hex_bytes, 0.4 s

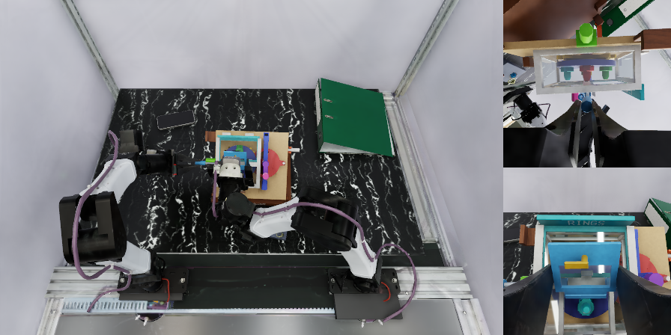R -53 768 479, 8 -10 99, 99 -5 -8, 66. L -180 805 496, 73 55 40, 2 -61 79, 12. Camera 968, -1 86 51, 100 1 0

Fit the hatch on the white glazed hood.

7E97FB8227CF8037E6B8F800800800800800800FFF
